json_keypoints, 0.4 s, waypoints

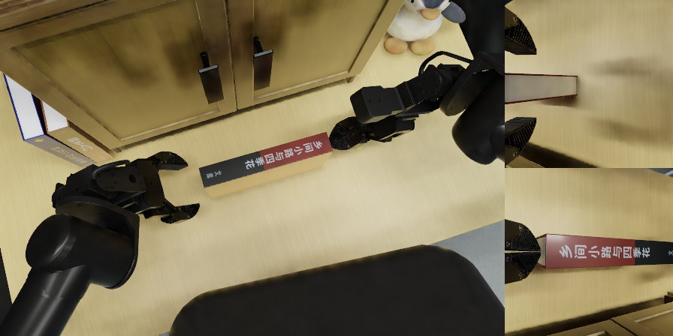R 295 -203 136, 0 55 -83, 100 -1 -1, 0. L 297 99 137, 0 -50 -87, 100 0 0, 74. Camera 147 16 969, 17 -5 -98, -30 -95 0
{"right": {"points": [294.8, -268.9, 236.3, 285.1, -202.4, 136.3, 305.1, -202.7, 136.2]}, "left": {"points": [296.9, 158.6, 241.5, 344.2, 99.0, 137.4, 250.0, 98.8, 137.4]}}

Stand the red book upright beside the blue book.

{"left": {"points": [299.3, 105.9, 241.5, 345.8, 45.2, 137.6, 251.0, 46.9, 137.4]}}
